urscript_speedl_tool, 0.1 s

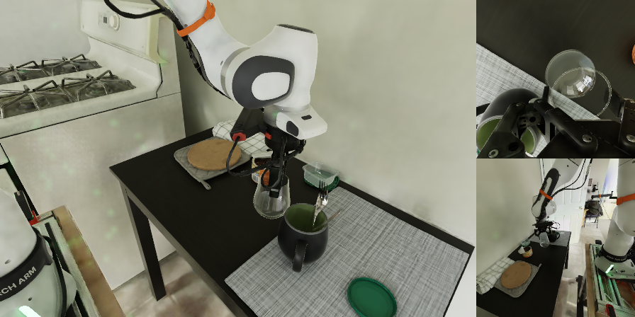R 93 413 518, -2 100 -1, 24 1 97, 75. Camera 520, 0 54 84, 100 -1 0

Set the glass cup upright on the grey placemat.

speedl(in_tool([-0.148, 0.134, -0.092, -0.02, -0.02, 0.00]), a=5)
rq_move(152)
